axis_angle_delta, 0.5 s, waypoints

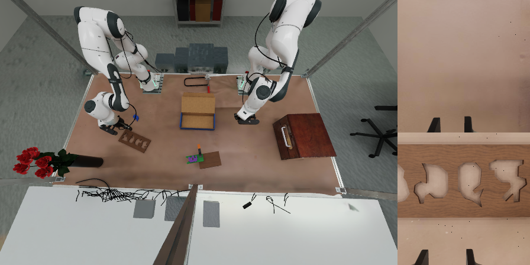R 535 -563 164, 1 1 -100, -40 -92 -2, 39. L 482 335 241, 0 0 -100, 0 -100 0, 26. Camera 854 35 1063, -31 -2 -95, -2 100 -1

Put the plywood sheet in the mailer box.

right position: 0.4 -0.1 -0.7; rotation: -0.60 0.76 0.26 0.8; gripper: 3.8
left rotation: 0.81 0.52 -0.27 0.1; gripper: 2.6
